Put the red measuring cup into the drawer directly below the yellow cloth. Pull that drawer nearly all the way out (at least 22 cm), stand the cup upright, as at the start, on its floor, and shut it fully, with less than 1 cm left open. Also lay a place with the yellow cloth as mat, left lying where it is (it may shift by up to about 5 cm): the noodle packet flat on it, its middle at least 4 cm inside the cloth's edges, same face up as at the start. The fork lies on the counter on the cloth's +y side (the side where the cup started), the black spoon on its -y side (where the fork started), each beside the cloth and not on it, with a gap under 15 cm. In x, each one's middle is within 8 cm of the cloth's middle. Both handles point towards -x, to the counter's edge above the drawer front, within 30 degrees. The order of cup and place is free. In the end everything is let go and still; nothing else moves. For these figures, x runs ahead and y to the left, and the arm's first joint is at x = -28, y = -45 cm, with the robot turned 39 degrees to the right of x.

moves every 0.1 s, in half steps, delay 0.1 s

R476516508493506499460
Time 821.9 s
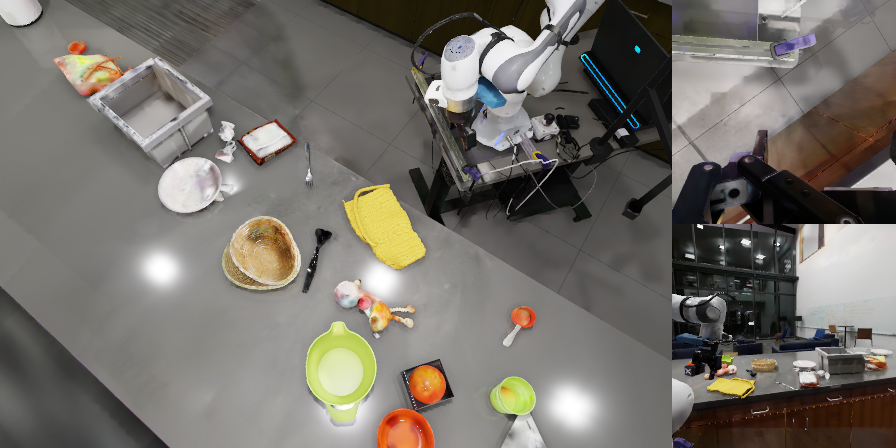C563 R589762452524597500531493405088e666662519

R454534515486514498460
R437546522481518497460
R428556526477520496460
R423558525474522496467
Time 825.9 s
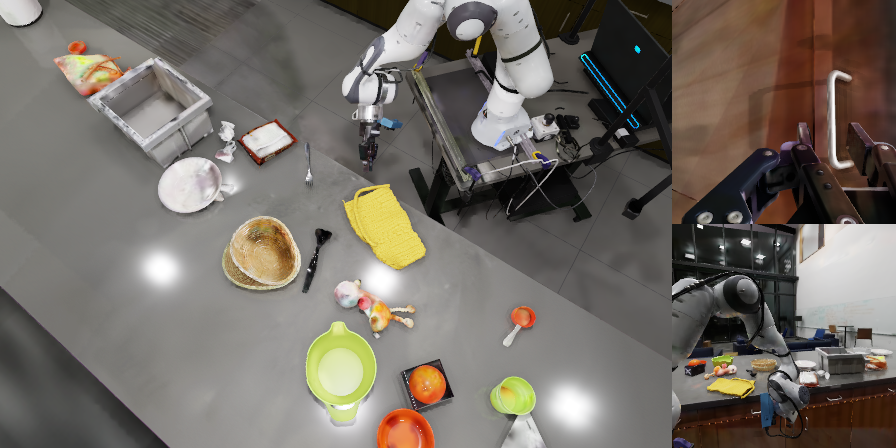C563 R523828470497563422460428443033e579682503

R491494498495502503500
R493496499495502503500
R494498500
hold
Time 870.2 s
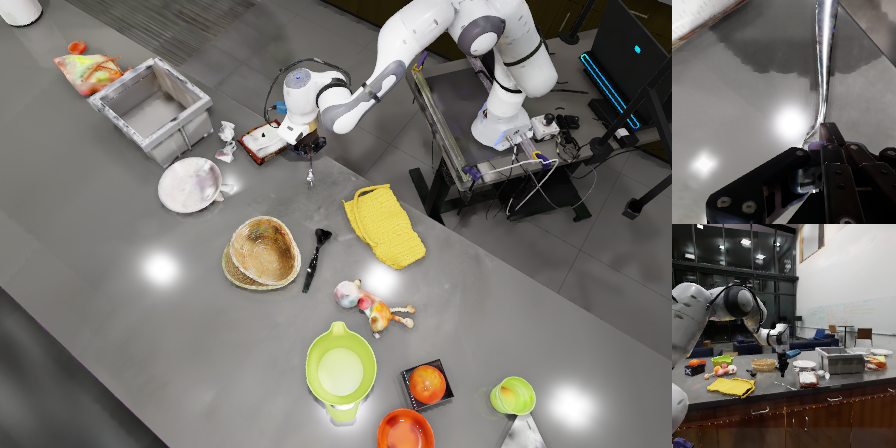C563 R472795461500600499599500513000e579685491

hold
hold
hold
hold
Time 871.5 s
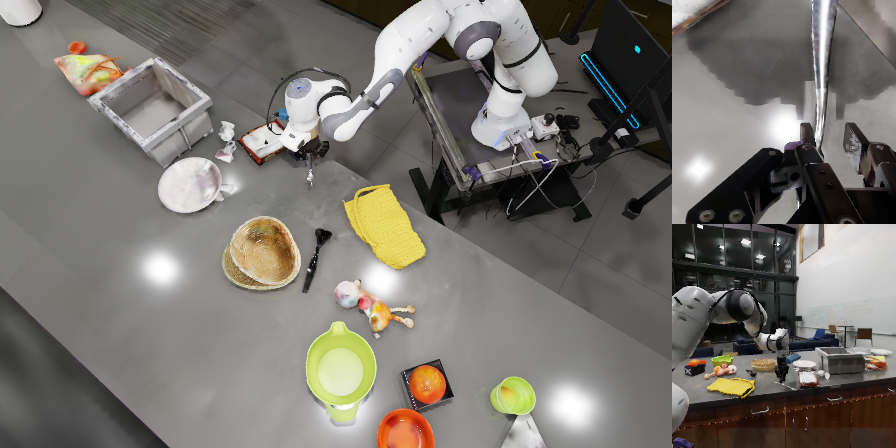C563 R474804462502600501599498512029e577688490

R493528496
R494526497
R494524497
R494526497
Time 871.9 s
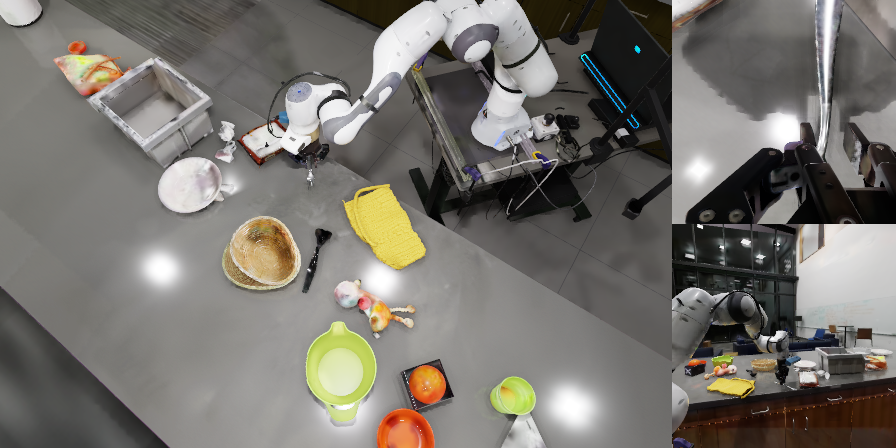C563 R474807462502600501599498513029e576689489

R494528497
R494526497
R496520496
R496516496
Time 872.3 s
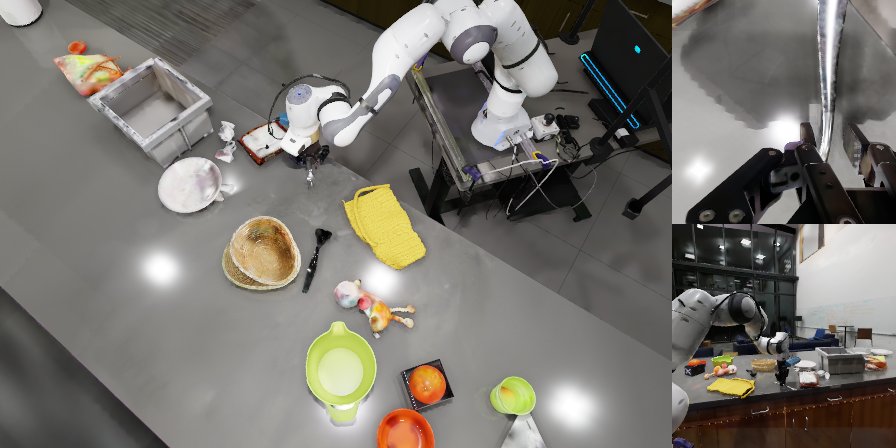C563 R473809462502600501599498513029e576690489

R496512496
R496510496
R496510496
R497510497
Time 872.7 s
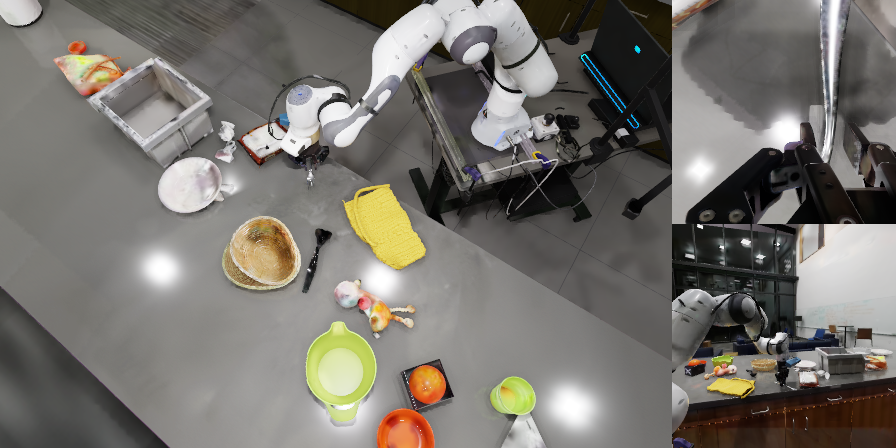C563 R473810462501600501599499513029e576690489

R500508497
R501506499
R503506497
R503506497
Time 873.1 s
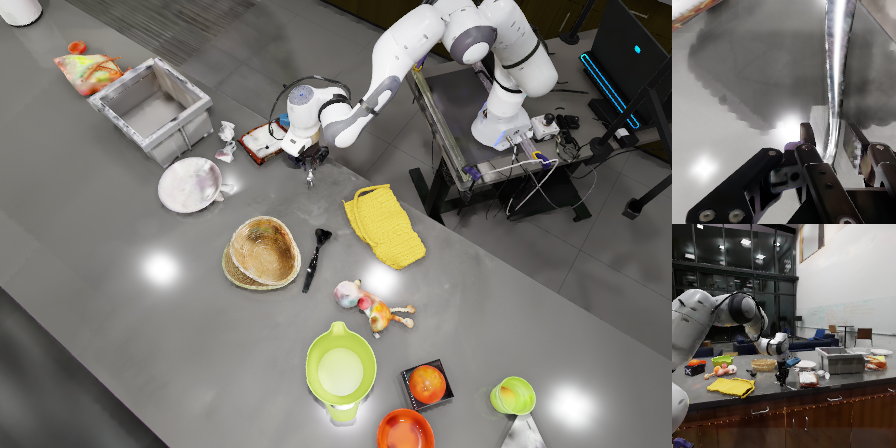C563 R472810462499600501599501513029e576690489

R504506498
R504506498
R504506498
R504506498
R504506498
R504506498
R504506498499500499471
R504504498499500499471
R504502498499500499474
R507496498499500499484
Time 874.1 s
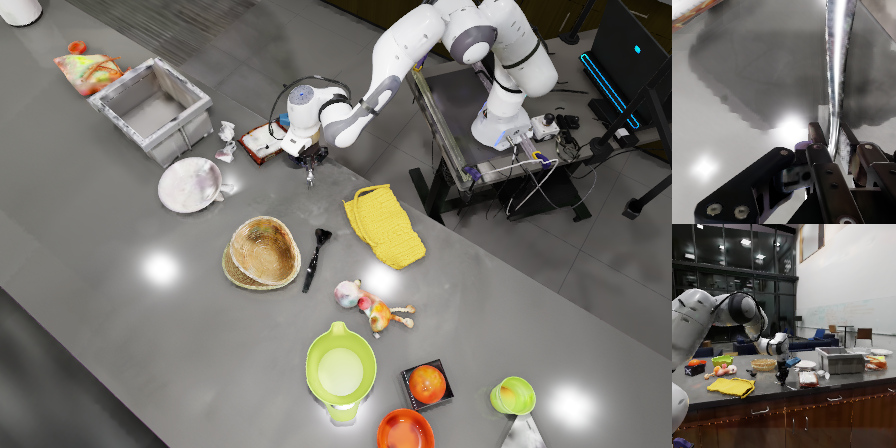C563 R472810462499600501599501513008e576690489

R506496500499500499492
R507496498499500499493
R507496498499500499493
R507496498
R507468498
R507440498
R507406498
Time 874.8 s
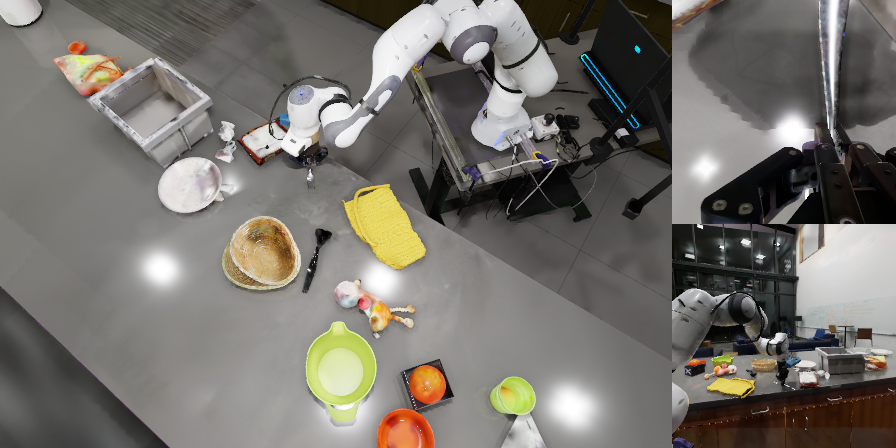C563 R472809462499600500599501513007e577689489

R508380500
R513398501
R514428502
R513460504501500493493
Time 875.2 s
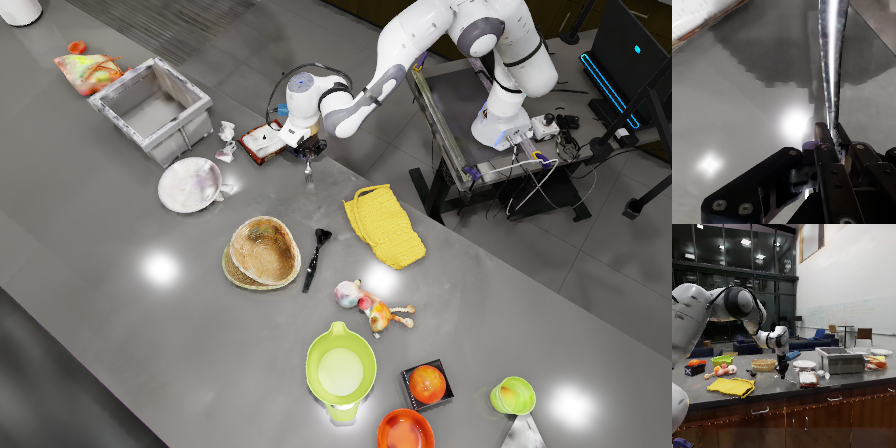C563 R471796461497600499599503513007e579685490

R514482505501500493493
R512488505501500493493
R510488504
R506486503
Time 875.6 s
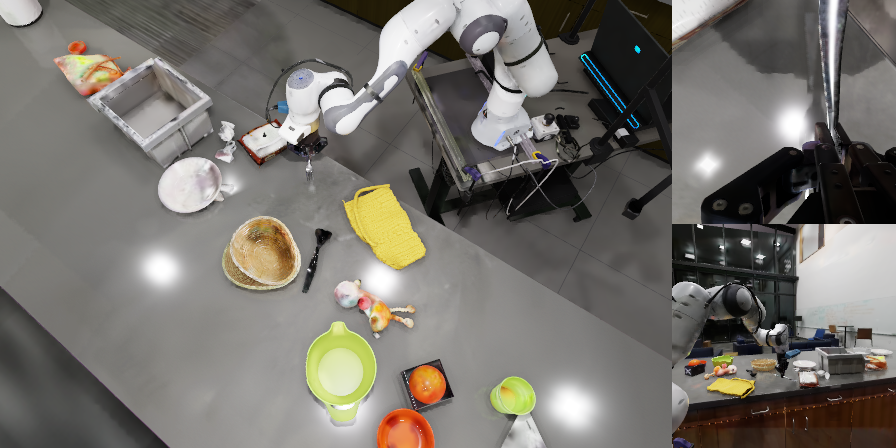C563 R473795461499600500599501513007e580684491

R501484501
R497486500
R496490502
R496498502
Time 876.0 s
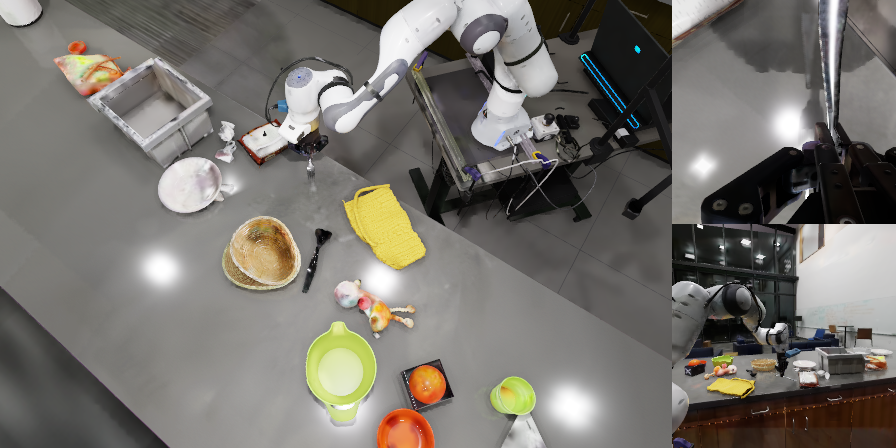C563 R473793461500600500599500513007e581683491

hold
R499504501
R500504500
R499504499
R500504497
R500504497
R500504497
R500504497
R500504497
R526482475500502500493
R551458452500506500493
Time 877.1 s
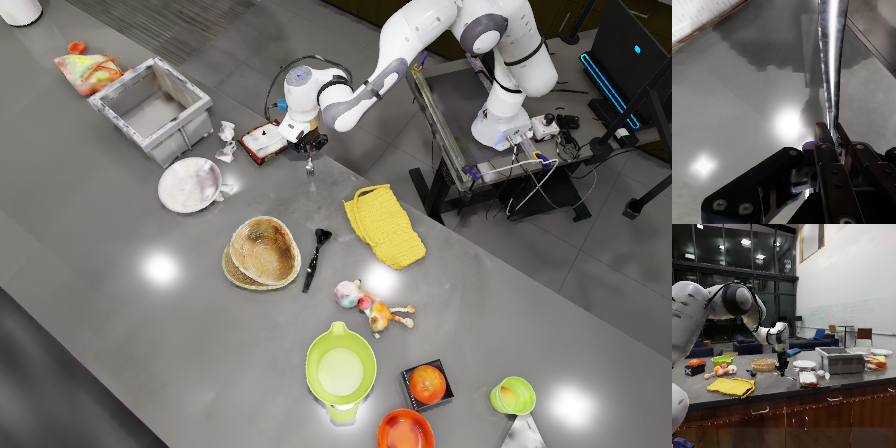C563 R473793461500600500599500512007e581683491

R572442438500510500493
R587428433501512501493
R592430440501512501493
R591438450501512501493
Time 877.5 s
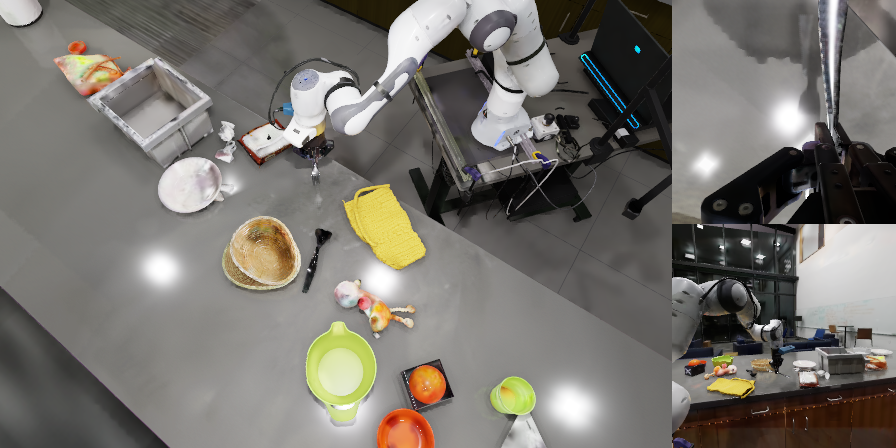C563 R480787451500600499600500510007e585679489

R588450458501512501493
R587458463503512500493
R587466460504514501493
R587470457504516501493
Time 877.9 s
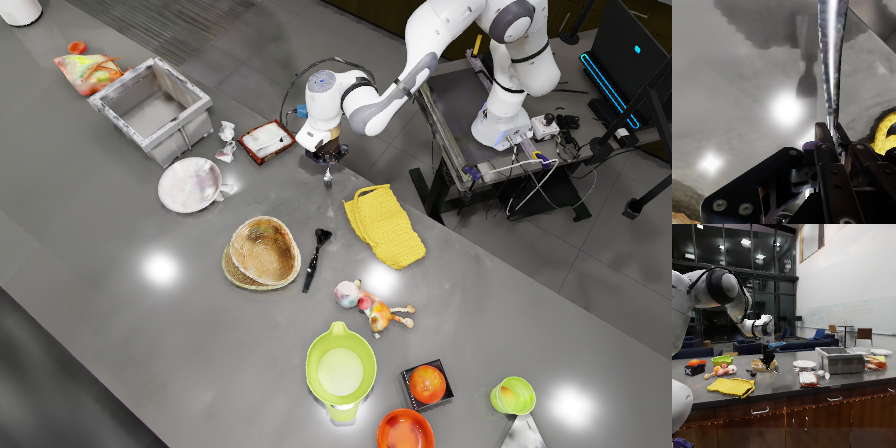C563 R492780441501600498600499504007e594673488

R587476457504516501493
R586480459504516504493
R586488459504518504493
R584492457504518504493
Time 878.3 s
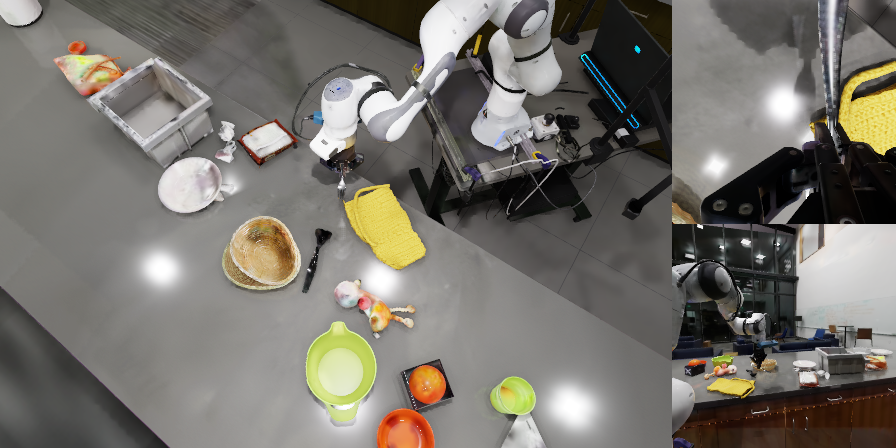C563 R502778432502600498600498498007e599670487

R577496459505516507493
R574500456505516507493
R571502454503516508493
R567502455503516508493
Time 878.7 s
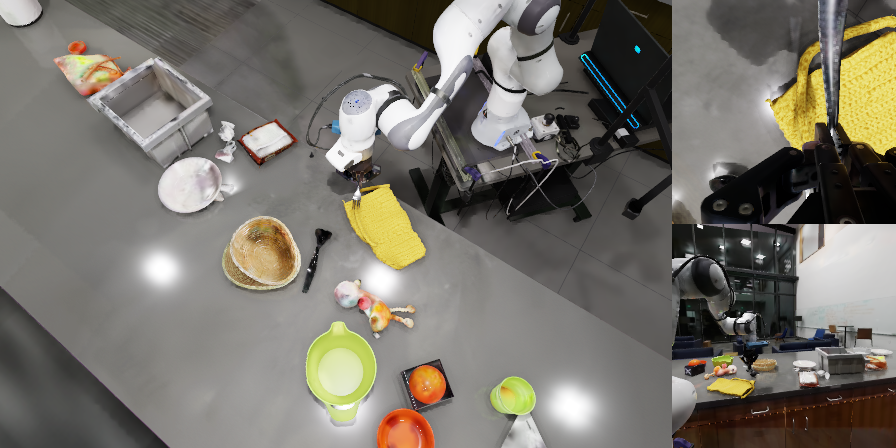C563 R514779423504600499599496490007e604668486

R567502455502516510493
R568502454502516510493
R566502457502516510493
R567502455502516510493
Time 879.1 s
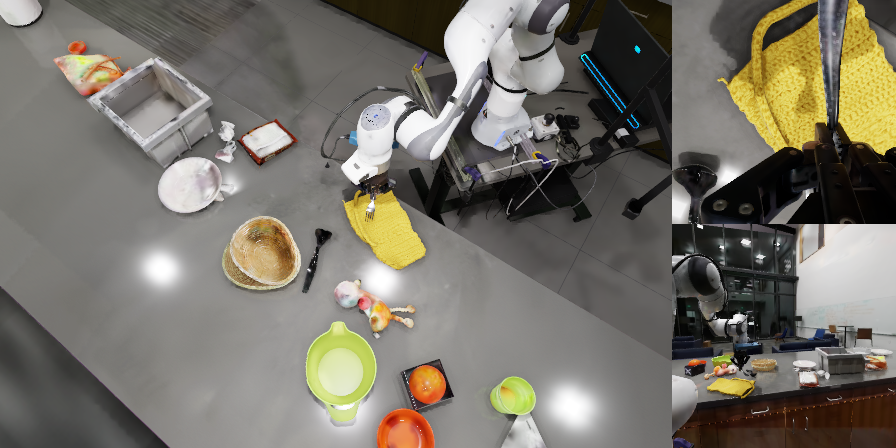C563 R526780413504600499598496482007e607667484

R567504453502516510493
R563502454502516510493
R564504453502516510493
R564502453502516510493
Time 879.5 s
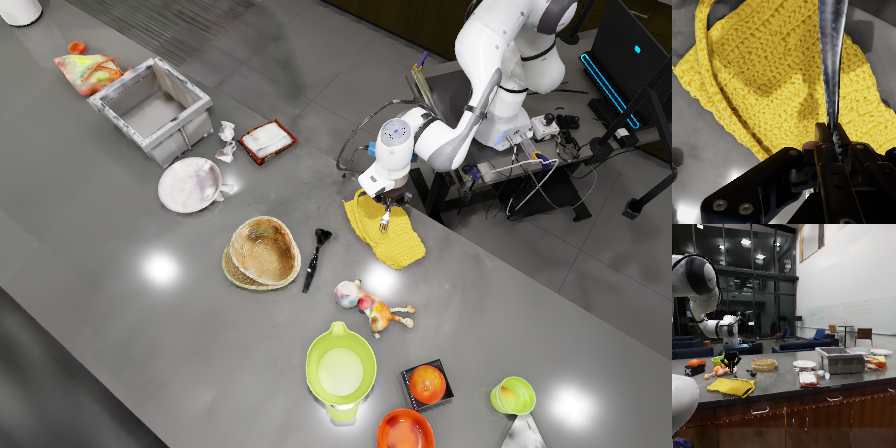C563 R536782405504600500597496476007e610667483

R563502454499516510493
R561504453499516510493
R563504451499516510493
R560504452502516510493
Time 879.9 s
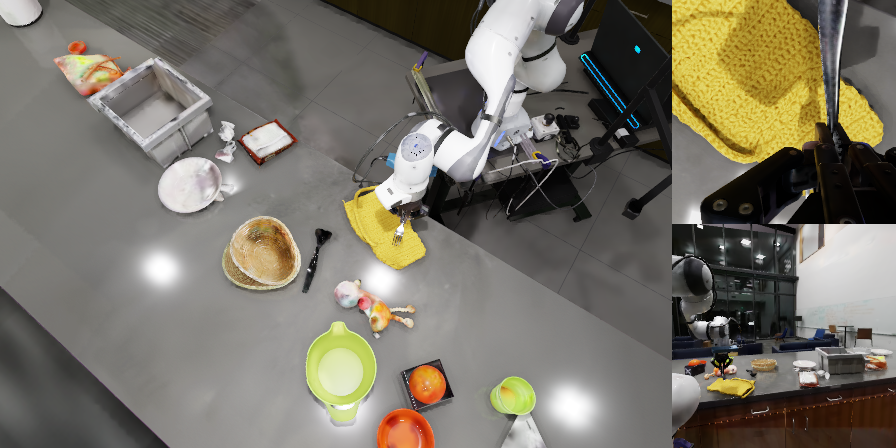C563 R548783395504600500595496468007e612667480

R561506450502516510493
R561508447500516508493
R557510446500516508493
R555514445500516508493
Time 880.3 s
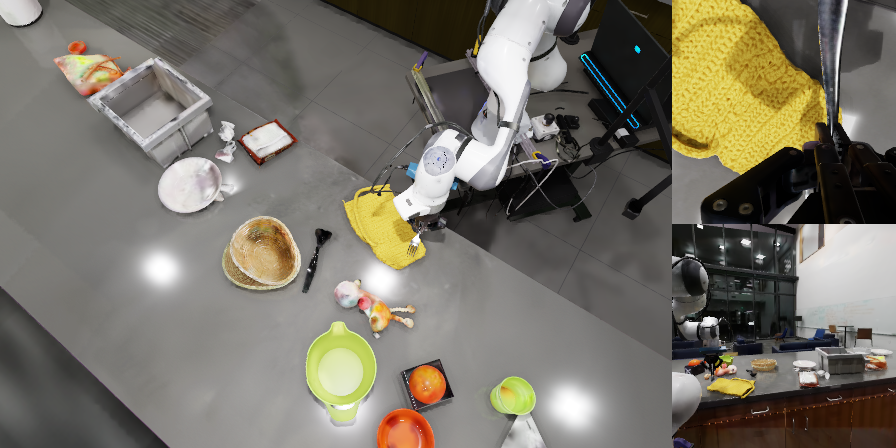C563 R558784388504600501592497462007e615667478

R555516439499516510493
R551516438499514510493
R548520435499516507493
R546526434499516507493
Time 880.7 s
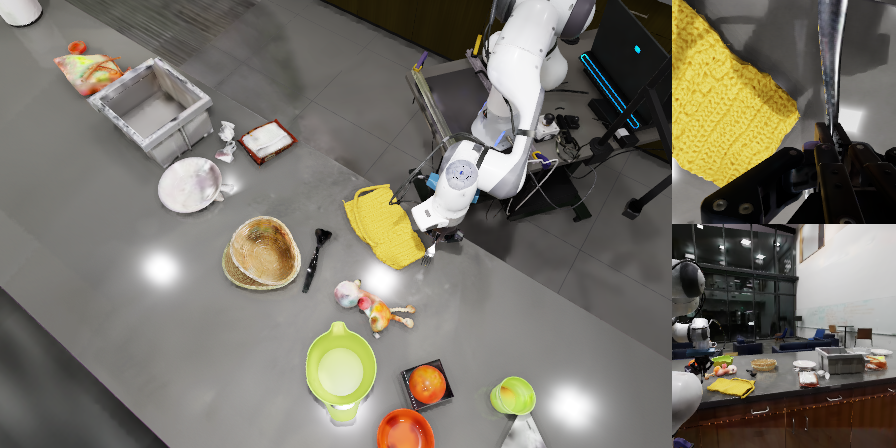C563 R569785380503600501590498456007e616667475

R536544439499518507493
R531560445499520507493
R518574457499518507493
R505578467499516507493
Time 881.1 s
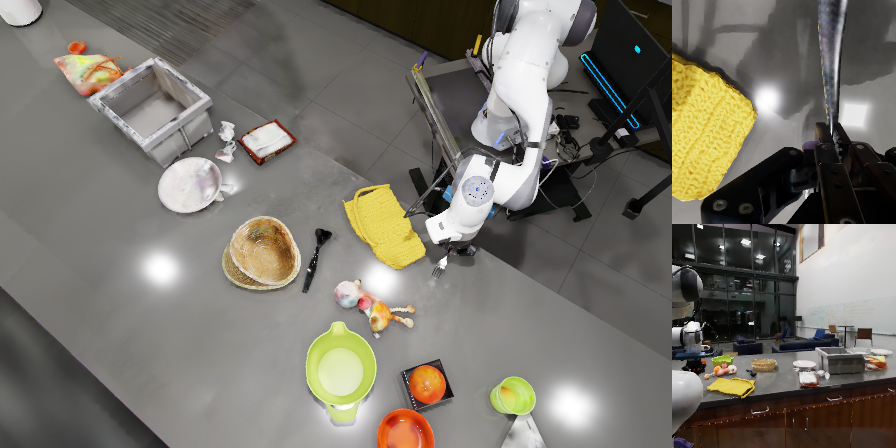C563 R578793372503600501585498447007e616671470

R494566476499514507493
R488556481499510507493
R485544484498506509493
R485536487498504509493
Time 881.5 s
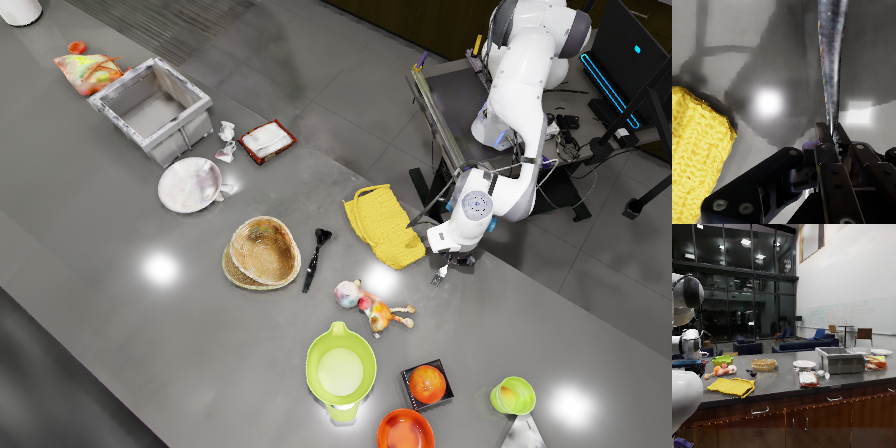C563 R580802371504600501582497443007e614674465

R485530489499504510493
R487524491499502510493
R487520491498502509493
R488518489498502509493
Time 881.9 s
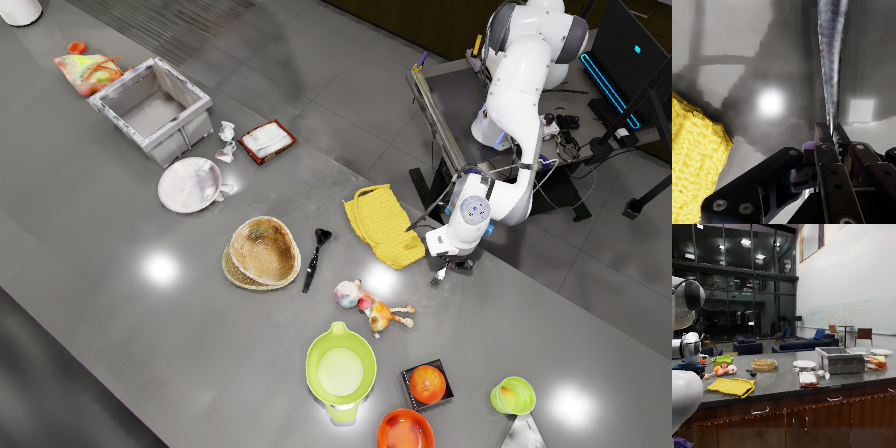C563 R579806370503600501582498442007e613676463

R487520491499502507493
R487520491499502507493
R487516491499502507493
R487510491498502509493
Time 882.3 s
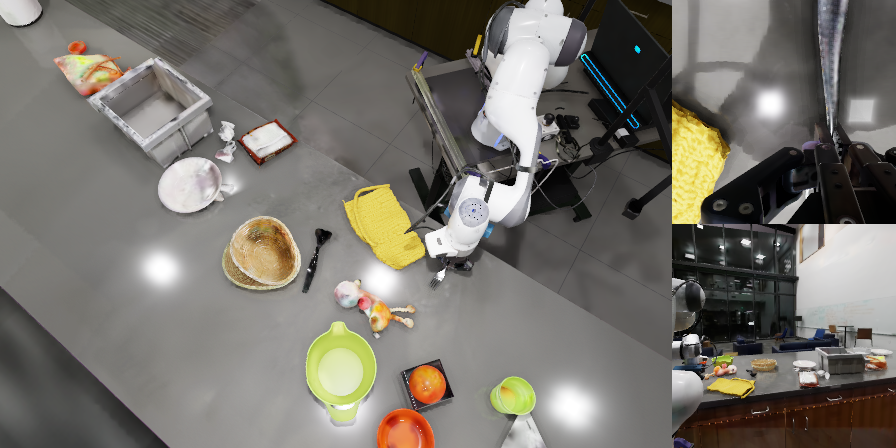C563 R579809371504600501581498442007e612677462

R487506491498500509521
R487504491498500509521
R488504492498500509520
R488504492499500507511
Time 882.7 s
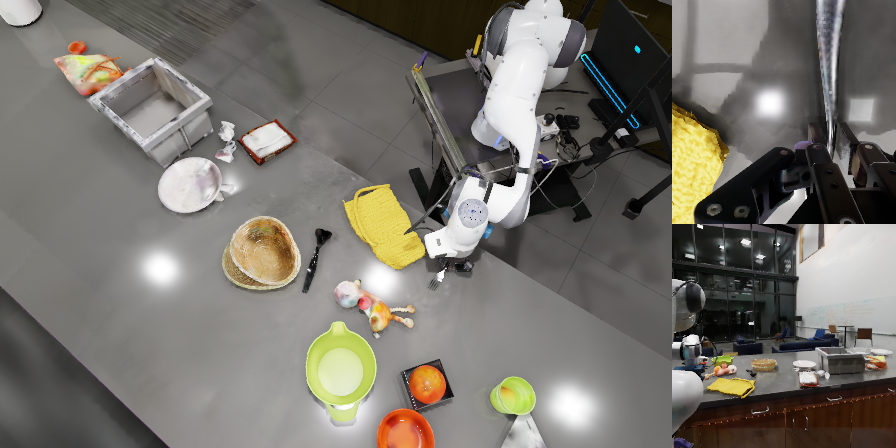C563 R579809370503600500581498442025e612677462

R491504495499502507500
R496502496
R497502497
hold
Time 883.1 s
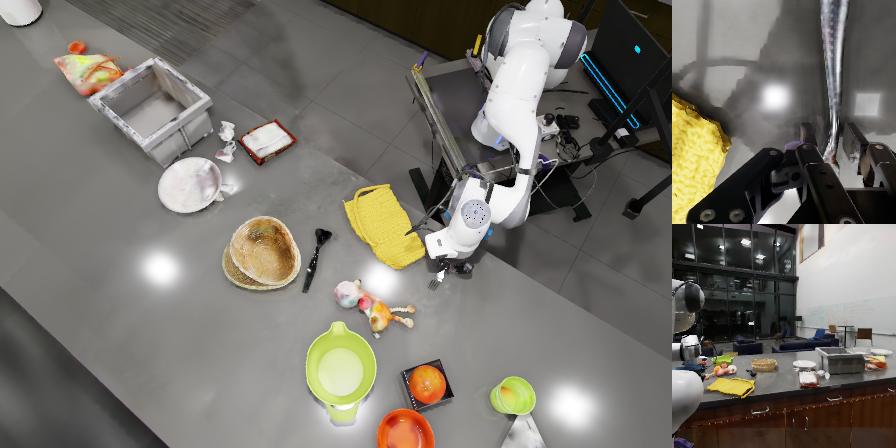C563 R578809369500600500581500442028e613678461

hold
hold
hold
hold
